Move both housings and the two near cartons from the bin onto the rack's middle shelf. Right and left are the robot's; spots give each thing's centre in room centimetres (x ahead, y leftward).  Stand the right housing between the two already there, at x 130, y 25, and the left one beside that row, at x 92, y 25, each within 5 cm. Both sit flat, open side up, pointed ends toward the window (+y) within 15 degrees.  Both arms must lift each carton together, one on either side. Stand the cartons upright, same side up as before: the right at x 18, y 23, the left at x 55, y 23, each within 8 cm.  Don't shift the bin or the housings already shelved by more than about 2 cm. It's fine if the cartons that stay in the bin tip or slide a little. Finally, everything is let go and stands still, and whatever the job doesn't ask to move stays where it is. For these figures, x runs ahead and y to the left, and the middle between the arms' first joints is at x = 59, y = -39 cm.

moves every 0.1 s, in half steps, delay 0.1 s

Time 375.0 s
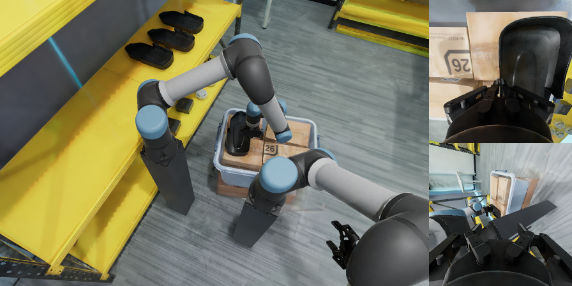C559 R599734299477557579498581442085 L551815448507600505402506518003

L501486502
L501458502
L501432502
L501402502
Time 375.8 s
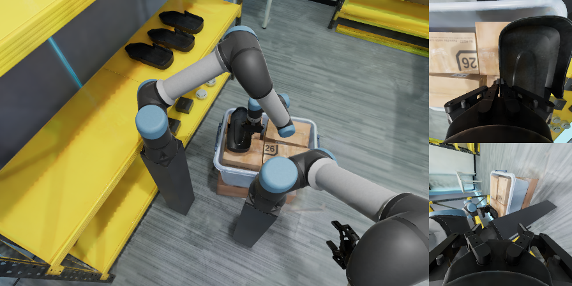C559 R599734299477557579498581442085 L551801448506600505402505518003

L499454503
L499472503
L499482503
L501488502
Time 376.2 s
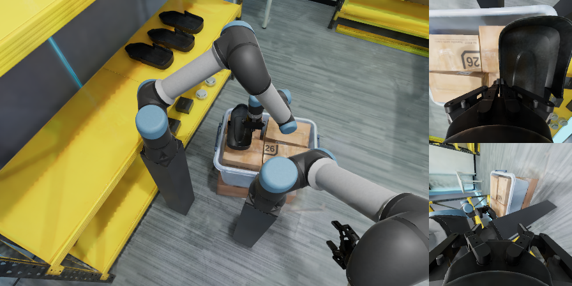C559 R599734299477557579498581442085 L551797448506600505402505518003

L501492502
L500494500
hold
hold
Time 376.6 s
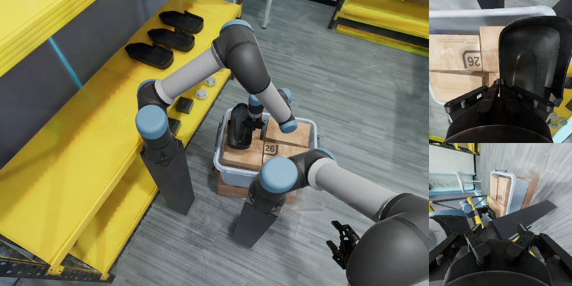C559 R599734299477557579498581442085 L551795448507600505402506518003

hold
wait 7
R504504511501496502495 L502494499
R507510521499492503495 L502486499
R517526555497478506481 L490462510502498503497
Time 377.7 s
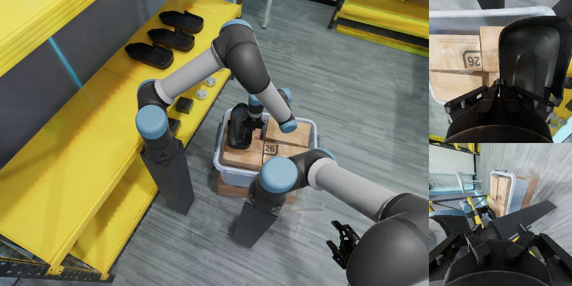C559 R599734299476557579498581441085 L551795448507600505402506518003

R521540584492468511481 L479438523504494507497
R529562626486452512464 L455412559506482510497
R534578657483442514465 L434392591505472513497
R534590680478436510460 L413378624503458510497
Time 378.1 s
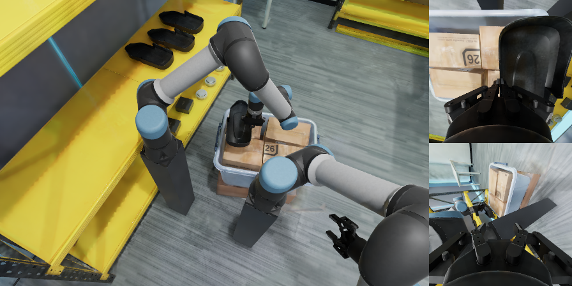C559 R602739310463558572504579439066 L548788452503600507401502514003

R531598696473432506460 L397372648502446508497
R524604704472432499460 L384370662502438503497
R520606709471432493460 L376372669501434502497
R513608710472436483469 L368374669500432500497
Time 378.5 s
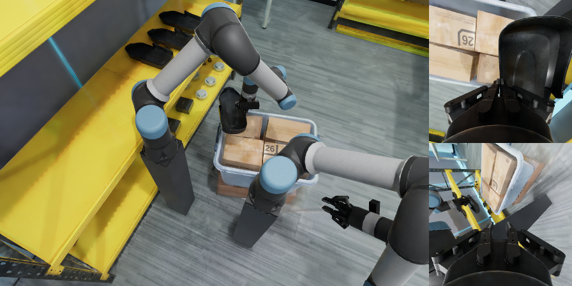C559 R607751333444564552521572433026 L536773470498600508400499492003

R510610712474438478474 L362374668500430500497
R505612712479440470487 L353376664500430500497
R501612712482440464495 L347378660500430500497
R498614711487442459500 L339380655500432500497
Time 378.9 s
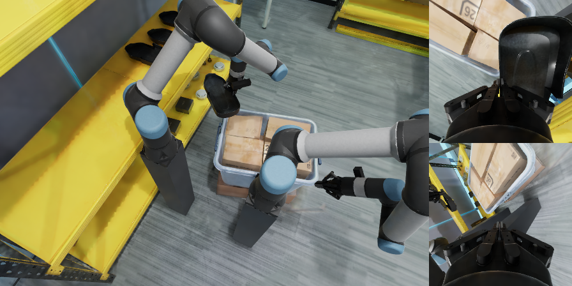C559 R609764359440575529545561435001 L519759490496600507407499463003

R495614713491442455500 L334382649500434500497
R492614713496444452500 L325388643502436499497
R490614713500446450499 L318392638503436501497
R489614714505448447499 L307408630503438501497
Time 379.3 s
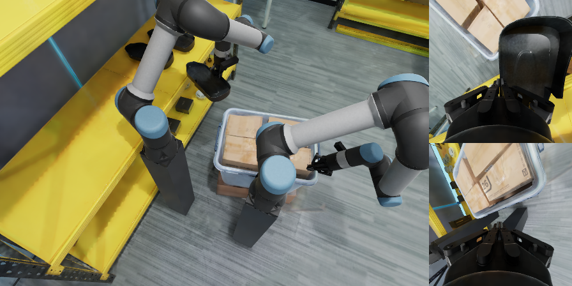C559 R609777384451586512570548446001 L499746508494600506420499439003

R489614714508448445499 L297422624501440502497
R485616712511452446499 L284444610500446500497
R483618708514454447499 L275462597500450500497
R482626691515460453499 L266478577500456500497
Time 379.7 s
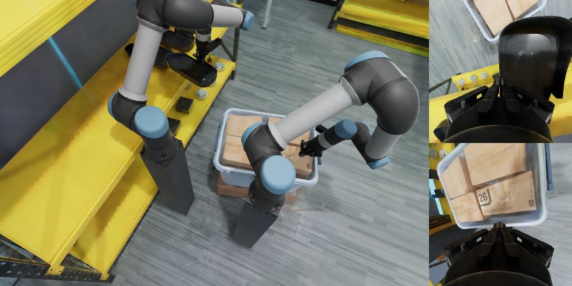C559 R608791409470595507588531464001 L475737523493600505437499422003

R483632672515464457499 L258490559500462500497
R486628627512474468499 L255500537500468500497
R488624586509482479499 L251504521499474498497
R493598550505490488499 L252514498497482499497
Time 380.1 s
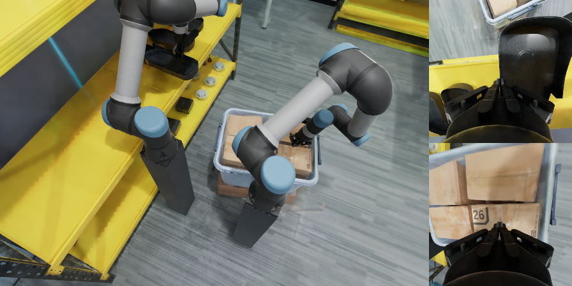C559 R606805428485598509596517478001 L446736530492600504450500413003

R495576523502496495499 L254522481497488499497
R497550511 L273540461497494499497
R497532504 L291556444498500501497
R497518502 L331576447
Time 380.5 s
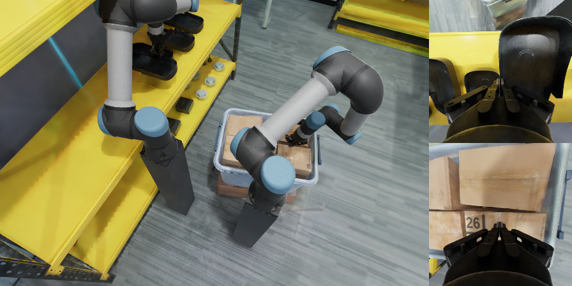C559 R606814431487599510597515480001 L418739528492600503454499411003

R498512501 L366590453500504500497
R497508499 L409594468
R497506499 L440594483
L466582492
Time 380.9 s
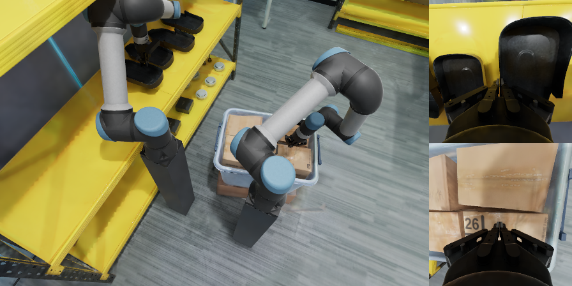C559 R606815431487599510597515480001 L403749523492600503453499412003

L479568496
L489552497
L494538497
L496524497500500500529
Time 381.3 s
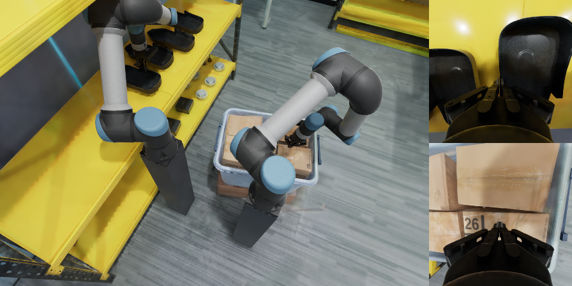C559 R605815431487599509597515480001 L401757523492600504453500412003

L498516497500500500529
L498510497500500500529
L498506497500500500529
L498504497498500501521
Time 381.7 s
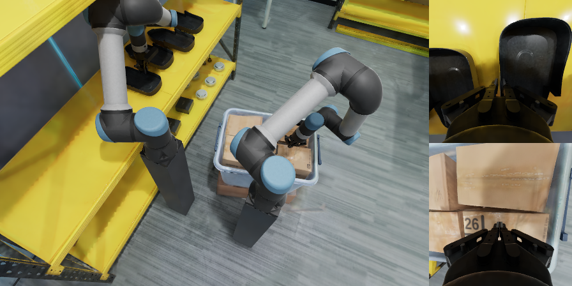C559 R605815431487599509597515480001 L401758523492600504453500412026

L498504497498500501506
L498502497
hold
hold
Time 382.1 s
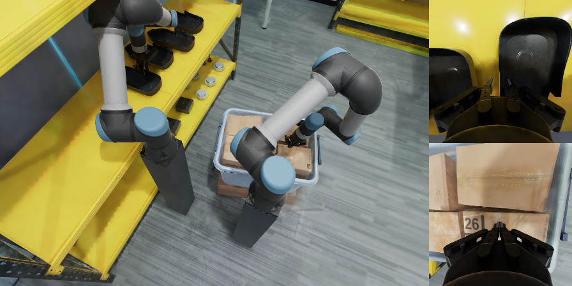C559 R605815431487599509597515480001 L400759522492600503453499412032

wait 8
R498514501 L501494502
R497528502 L501488502
R497542502 L500466500
R497552502 L500444500
R496554500 L513412507502502499500
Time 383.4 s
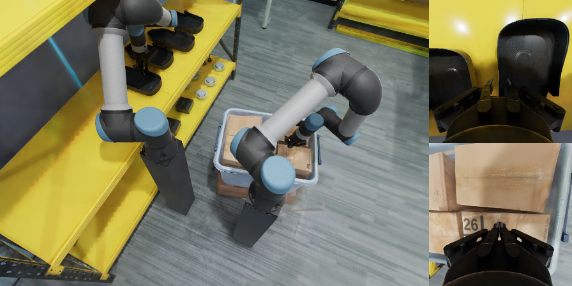C559 R605818431487599510597515480001 L400757522492600503453498412032

R496550500 L526390513501504497500
R496540500 L565386514493510495500
R496530500 L604388514487516493500
R492520486 L651418501479524491500
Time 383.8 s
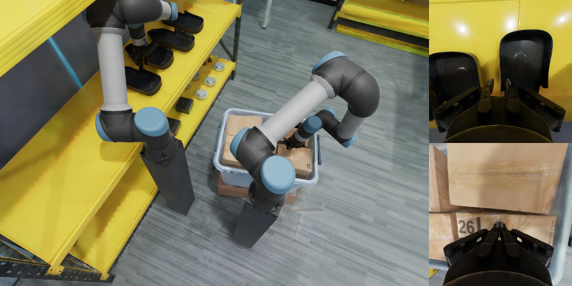C559 R605823431487599510597514480001 L404745523493600501451497413032

R490514474 L687448488474530489500
R488510461 L714484470471534489500
R486508450 L729512455471538489500
R489506456 L737538442474540489490
